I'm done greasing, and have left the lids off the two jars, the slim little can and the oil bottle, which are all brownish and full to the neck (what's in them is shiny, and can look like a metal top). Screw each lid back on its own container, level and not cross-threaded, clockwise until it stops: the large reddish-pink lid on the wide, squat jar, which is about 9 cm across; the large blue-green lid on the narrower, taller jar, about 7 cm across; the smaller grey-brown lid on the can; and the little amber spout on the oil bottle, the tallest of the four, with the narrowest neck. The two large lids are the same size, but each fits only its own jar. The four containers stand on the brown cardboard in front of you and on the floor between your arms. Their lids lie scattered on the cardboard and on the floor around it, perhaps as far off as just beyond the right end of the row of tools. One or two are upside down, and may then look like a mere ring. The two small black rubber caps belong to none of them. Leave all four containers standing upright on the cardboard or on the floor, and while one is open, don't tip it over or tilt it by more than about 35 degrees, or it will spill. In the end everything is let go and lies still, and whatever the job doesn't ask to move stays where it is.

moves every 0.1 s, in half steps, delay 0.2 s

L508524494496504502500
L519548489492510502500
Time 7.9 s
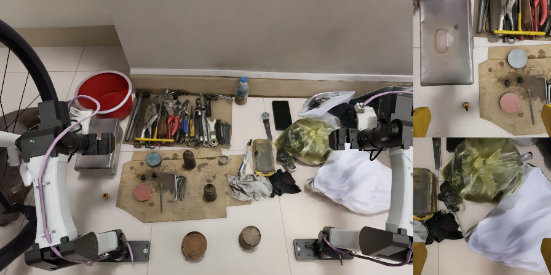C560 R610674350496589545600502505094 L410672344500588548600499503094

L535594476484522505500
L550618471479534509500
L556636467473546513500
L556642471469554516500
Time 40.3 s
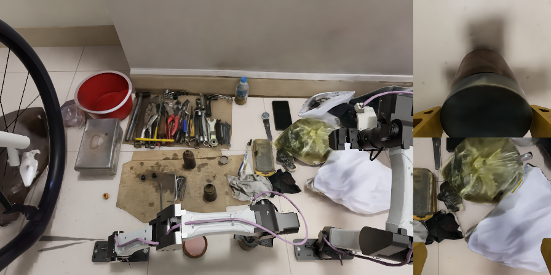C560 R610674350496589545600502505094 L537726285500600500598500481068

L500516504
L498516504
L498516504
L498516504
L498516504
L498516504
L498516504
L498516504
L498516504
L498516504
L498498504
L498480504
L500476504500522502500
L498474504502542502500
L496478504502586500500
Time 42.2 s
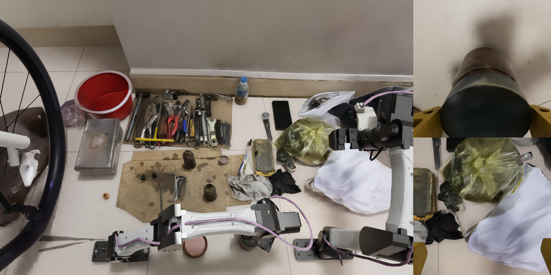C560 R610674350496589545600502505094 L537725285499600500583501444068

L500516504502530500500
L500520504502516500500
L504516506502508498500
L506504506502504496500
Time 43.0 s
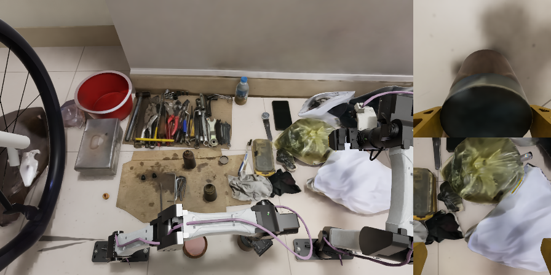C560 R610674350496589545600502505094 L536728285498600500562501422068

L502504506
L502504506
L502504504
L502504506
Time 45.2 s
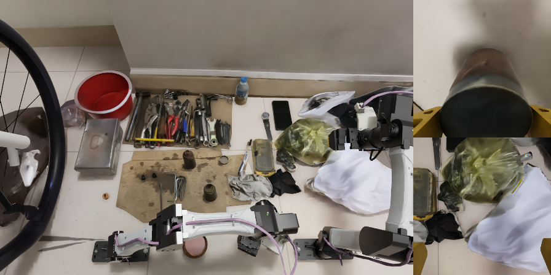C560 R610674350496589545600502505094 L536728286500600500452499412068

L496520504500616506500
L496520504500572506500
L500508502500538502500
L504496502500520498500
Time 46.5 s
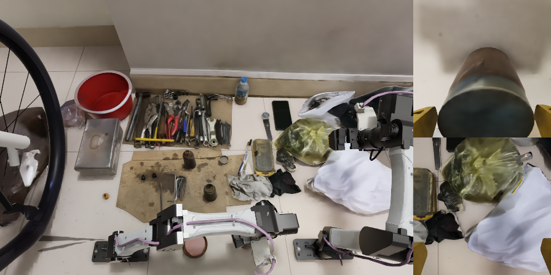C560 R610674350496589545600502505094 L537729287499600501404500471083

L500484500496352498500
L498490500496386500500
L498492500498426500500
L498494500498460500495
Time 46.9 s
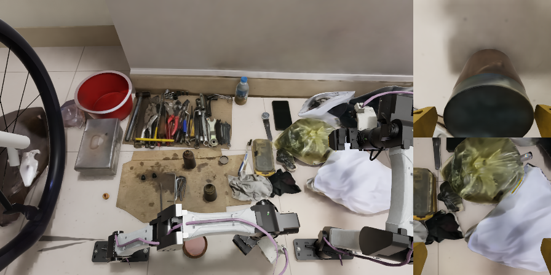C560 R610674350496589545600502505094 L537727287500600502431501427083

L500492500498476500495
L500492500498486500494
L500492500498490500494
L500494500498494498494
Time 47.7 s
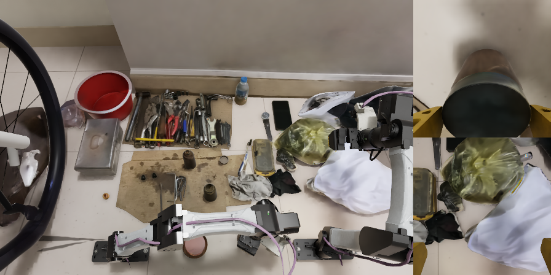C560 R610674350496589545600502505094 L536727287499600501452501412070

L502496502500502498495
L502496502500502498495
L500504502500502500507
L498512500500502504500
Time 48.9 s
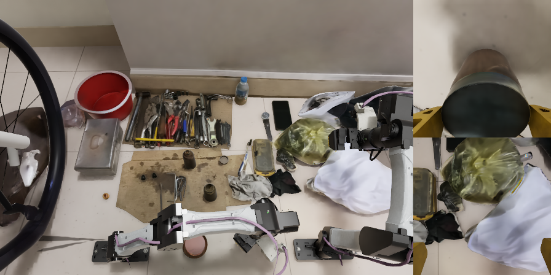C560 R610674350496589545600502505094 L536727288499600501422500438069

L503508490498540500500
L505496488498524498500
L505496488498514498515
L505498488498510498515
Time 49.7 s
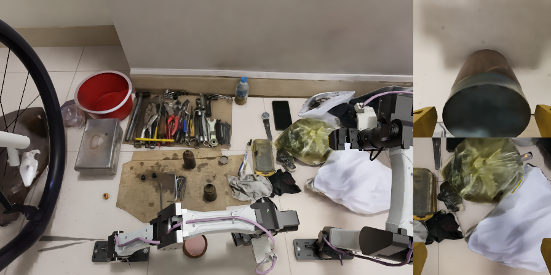C560 R610674350496589545600502505094 L537727288499600501405500470083

L503498490
L500498492
L498498496
L498498496
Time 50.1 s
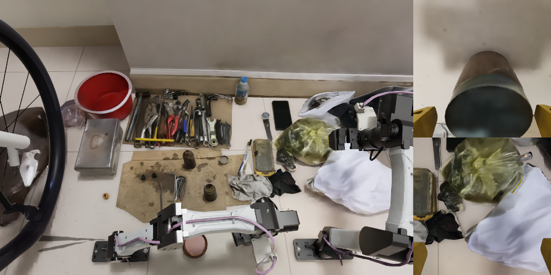C560 R610674350496589545600502505094 L537727288500600500404500471083

L498496496
L500494498
L500494498
L500494500
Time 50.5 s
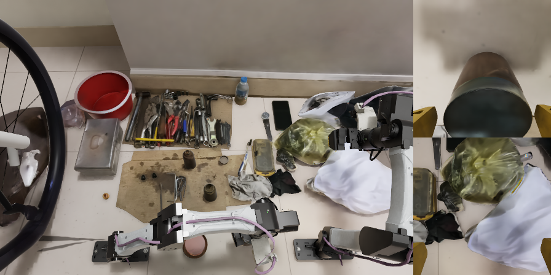C560 R610674350496589545600502505094 L537727288500600500404500472083

L500494500
L500494500
L500494500
L500496500
L500496500
R476514505498492502500 L500480500
R452528507496486502500 L500466500
R409556515490476503489 L500448502500496498500
R379572522488470505489 L494444504498492498500
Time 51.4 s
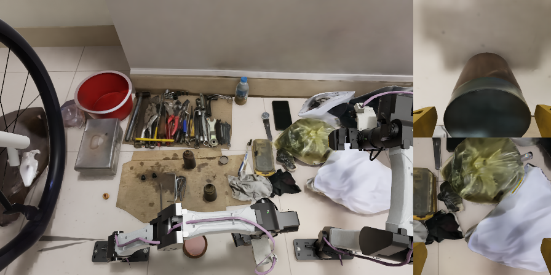C560 R609675350495590544600502507094 L537726288500600500404500472083

R362582529484472505487 L473452519489458489500
R360588537482478503492 L454458536477426481500
R360590541478486501488 L449456551466396464493
R360592539478492499492 L472444567461378446493
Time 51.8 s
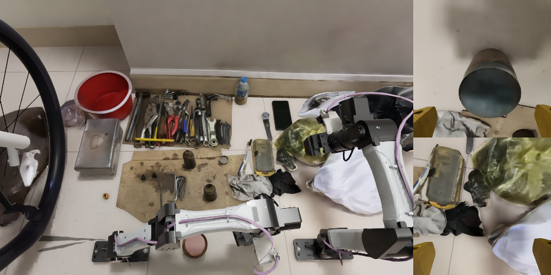C560 R589687352485593533596506526079 L535718287504600498406503465083

R360590537478500495493 L493450564453372439493
R358584536480504493500 L507460556447374437500
R356576540484508491500 L513470551439382439500
R356574540486510491500 L513470551435386438500
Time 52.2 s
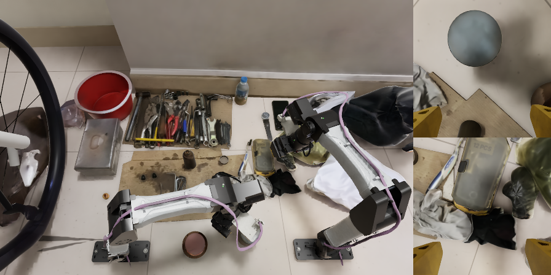C560 R564704356485598516593509535068 L521710296527596490442507419075

R358578536489512487500 L515462555431394436495
R360582531489512485500 L515454557429400434495
R373578523489510483500 L513448557425410434495
R387574516489508483500 L511446559423418434500
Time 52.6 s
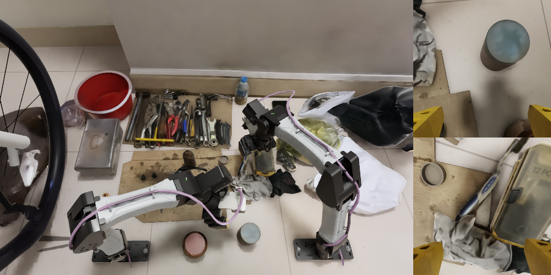C560 R542716362488599508593508535067 L516709301552585488490491401072

R424558506489508485500 L507444558423430434500
R450544499491506485500 L501442560423438434500
R487524489491506485500 L497438560425446436500
R505512486493504488500 L491434560427454436500
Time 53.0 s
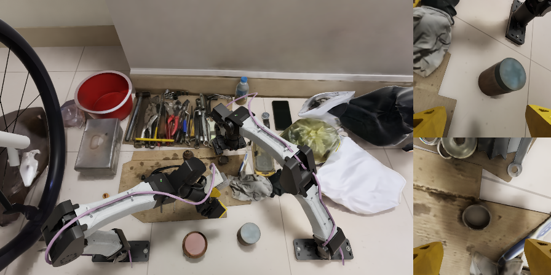C560 R517729368491600505594506534067 L511706309579560492530449419067

R517508483493504488500 L485430559429464436500
R517508485495502488500 L479430561433470438500
R513508489497502490500 L471428563437478443500
R511506491498502492500 L465428562441484445500
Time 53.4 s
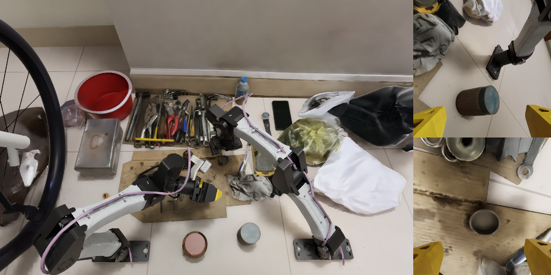C560 R515731368493600503595505532067 L508703316592539497533419451067

R506508492498500494500 L461436560449488451500
R504506494 L459448554454492459500
R502506494 L468454542468496470500
R502506496 L474462533479498477500
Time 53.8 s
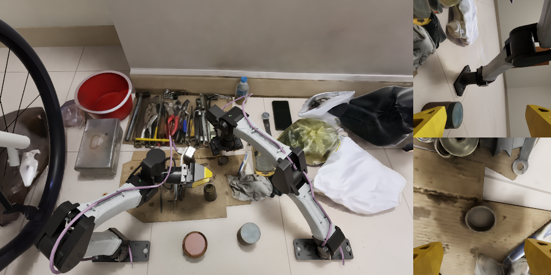C560 R516731367496600503595503531067 L501695327599513503514402488067

R500506498 L485476519489500485500
L491486514497500490500
L495494510500500494500
L497498512
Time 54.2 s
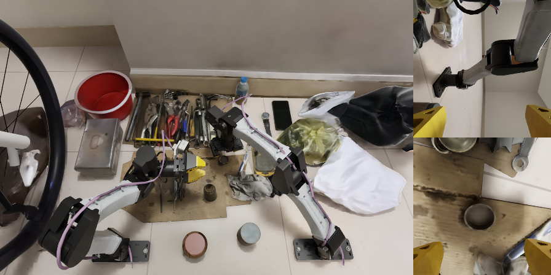C560 R517731367497600502595502531067 L497689331600504503504400501067

L497502514502496496500
L497502516502496496500
L497502514504496496500
L498498508
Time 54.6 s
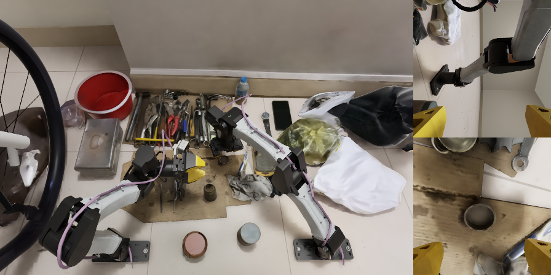C560 R517731367497600502595502531067 L497689331600503502503400502067

L500498504
L500500502
hold
L500504502
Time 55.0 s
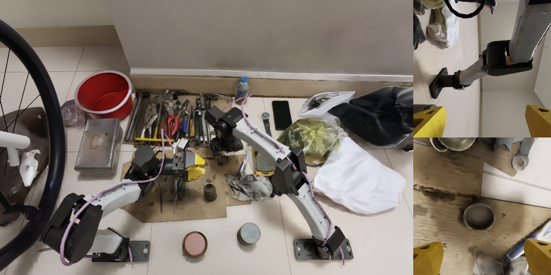C560 R517731366498600502595501531067 L497688332600501503501400500067

L500504502
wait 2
R496518496498498498500
R492534492
R490554491496498496500
R490562493
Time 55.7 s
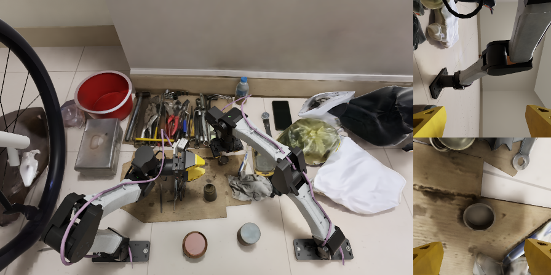C560 R517733366498600501595501532067 L497689332600501503501400500067

R492552502
R494540506
R493526512
R491516512504500504500
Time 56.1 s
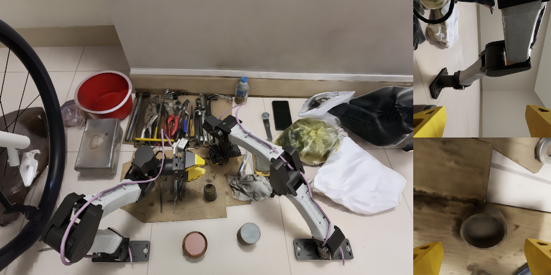C560 R516742364501600498594499533067 L497689332600501503501400500067

R493512510
R496510508
R498506506
R500502504
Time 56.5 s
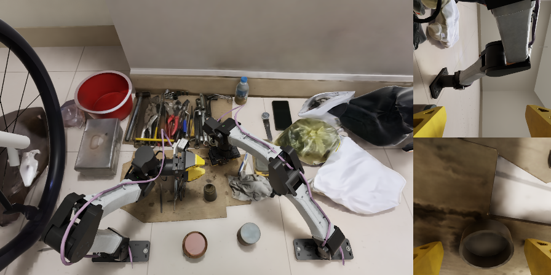C560 R516746364501600499594500533067 L497689332600501503501400500067

hold
hold
R500500502500500500460
R500500502500500500460
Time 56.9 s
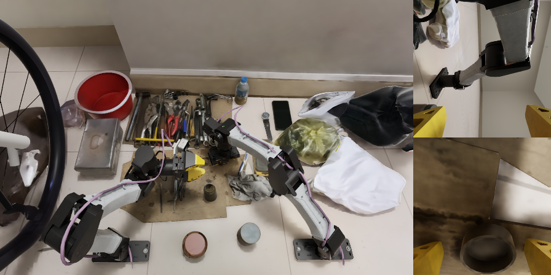C560 R515747365500600499594500533067 L497689332600501503501400500067

R500500502500500502460
R500500502500500502463
R500500502500500502463
R502500500500500500463
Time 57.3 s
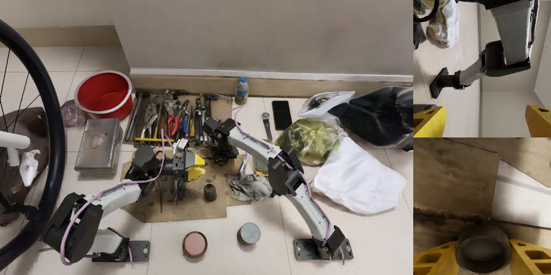C560 R515747365500600500594500533038 L497689332600501503501400500067

R502486500
R502472500
R500450500502500504490
R500430500502500508490
R497406484510494531490
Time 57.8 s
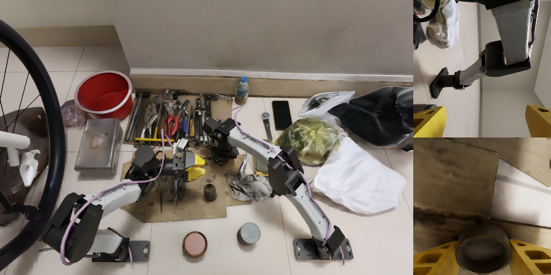C560 R515746365500600500594500533038 L497689332600501503501400500067

R490376467519486553490
R480352459532476578490
R451336479549470603490
R438348493558464611490
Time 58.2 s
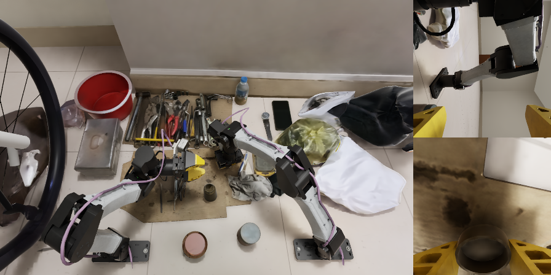C560 R520741356494600497593507536038 L497689332600501503501400500067

R436364495562460611490
R434368492568454610490
R434358490576448608490
R435342486584444607490
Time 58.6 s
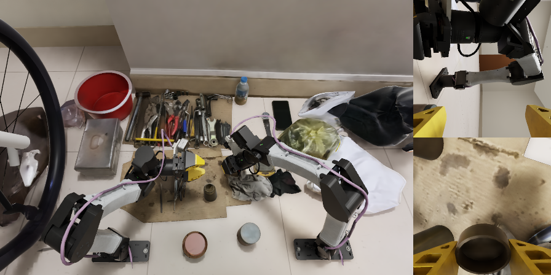C560 R519728348451587511577537552038 L497689332600501503501400500067

R439328483593442605490
R445318473599440601490
R456312462605440598490
R464312454602444586490
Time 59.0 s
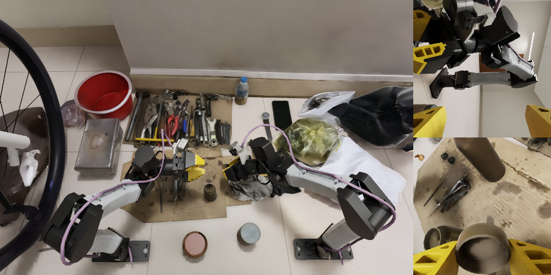C560 R514719343417554515544545577038 L497689332600501503501400500067

R475316449596450577490
R484340453579462560490
R492368458562470547490
R500402468544480532490
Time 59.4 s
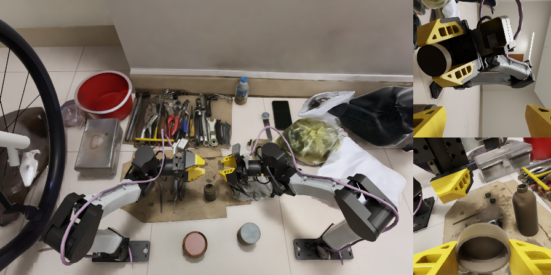C560 R509703338402518506511522597038 L497689332600501503501400500067

R503424478531488524490
R505438484523492517490
R505446488519496515490
R505450488517496513490
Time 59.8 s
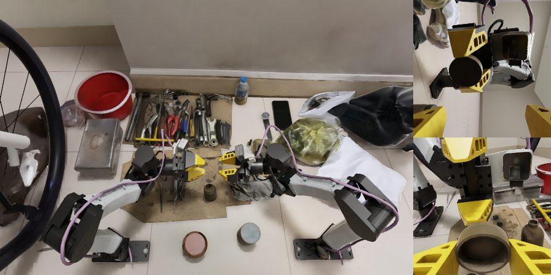C560 R508695335400506500500508600038 L497689332600501503501400500067

R505450490515498513490
R504458492513498511490
R502474496508498508490
R500492498
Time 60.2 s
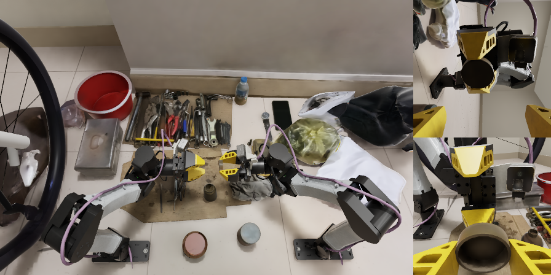C560 R509691334400502499499503600038 L497689332600501503501400500067

hold
R500506502
R500506502
R500508502
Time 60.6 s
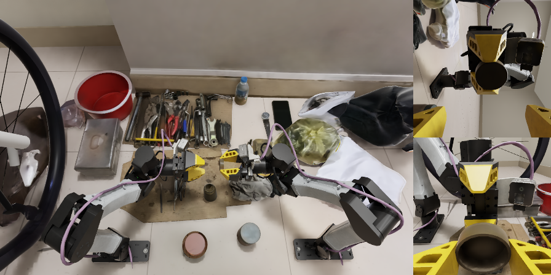C560 R509688334400499498498499600038 L497689332600501503501400500067

R500506502
R500506502
R500506502
R498506502
R498506502
R500506502 L512494503500496500500
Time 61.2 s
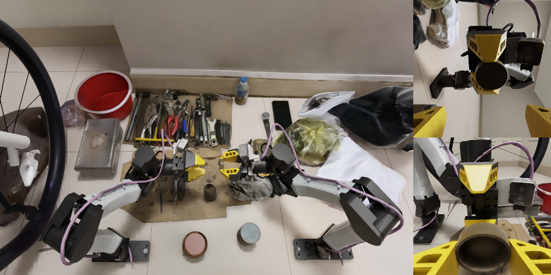C560 R509688334400499498498499600038 L497689332600501503501400500067

R500506502 L524488505500494500500
R500506502 L544486506500492500500
R498506502 L560482507500492498500
R498504502 L560486509500496498500
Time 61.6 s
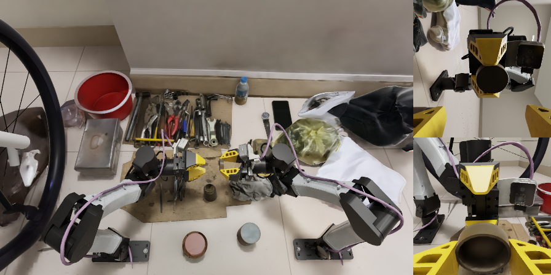C560 R509688334400499498498500600038 L498689333600501505501400501067

R500502500 L550490511500500500500
L538490510
L532486506502504498500
L526488499
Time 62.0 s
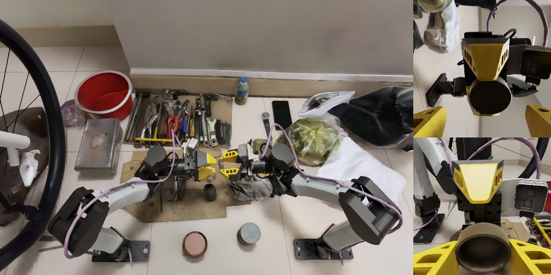C560 R509688334400499498498500600038 L506689333600502506502400501067

L522490499
L516488497
L512486497
L510488497
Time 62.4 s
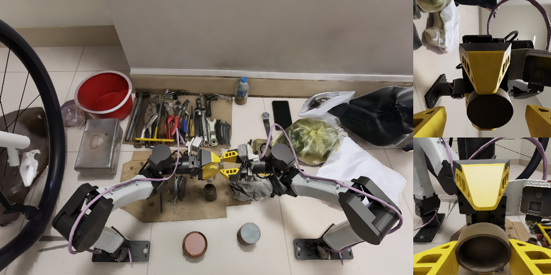C560 R509689334400500498498501600038 L509689334600502505502400501067

L510488497
L510488497
L508490498
L504492500
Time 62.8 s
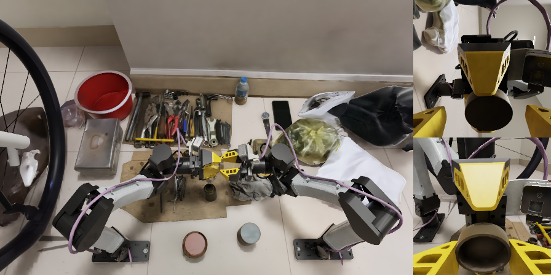C560 R509689334400500498498501600038 L510688334600502505502400501067

hold
hold
hold
hold
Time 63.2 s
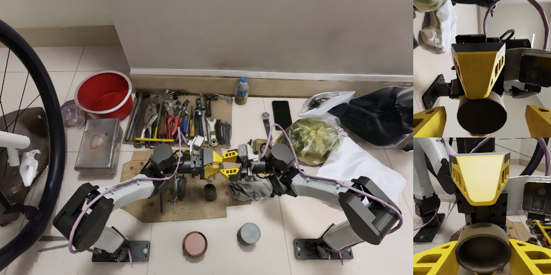C560 R509689334400500498498501600038 L511687334600501504501400500067

L500500500498502500460
L500500500498502500460
L500500500498502500460
L498496498500500500462
L498498500500500500462
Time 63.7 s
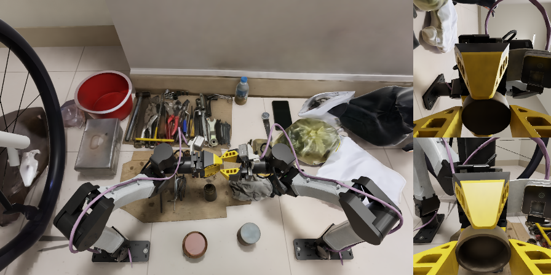C560 R509688334400499498498500600038 L511688334600502504502400501038

L498498500500500500462
R500502500500500498519
R500502500500500498519
R500502500500500498517
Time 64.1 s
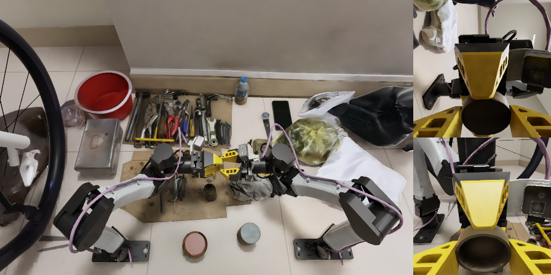C560 R509688334400499498498500600038 L511688334600502504502400501038

hold
R500494500
R500492500
R514494501504504502500 L488498499500498500490
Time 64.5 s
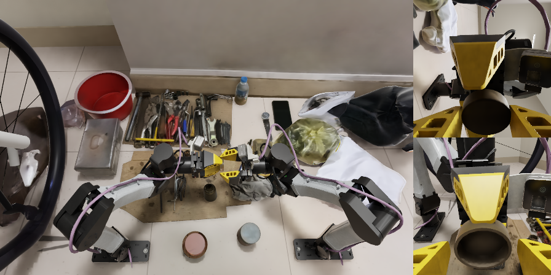C560 R509689334400501498498502600055 L511687334600502504502400501038

R526496503502506502500 L476498499500494498490
R546500504502512502500 L464500496500492498490
R560502507500514500500 L452510493500490500490
R585508525500522496518 L462532490475484515490
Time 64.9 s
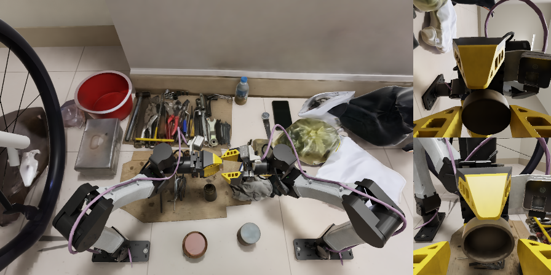C560 R510689333400500498498501600055 L511687334600501504501400501038

R602514540500526492518 L475550485452478527490
R623528557499532488524 L487564481430472544490
R631542561495530484515 L493584484415466558490
R617548552491526483508 L497592488410462571490
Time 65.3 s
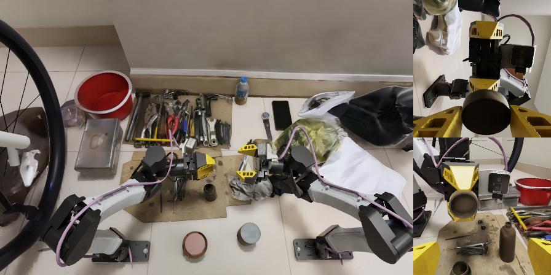C560 R523688337401501511511499599072 L505687333599505510504400507038

R600546541491522485500 L492594492412460579490
R567540522491512489500 L483600487417458588490
R544534510490506493500 L477608483421458596490
R520524499492500498500 L469622478426460606490
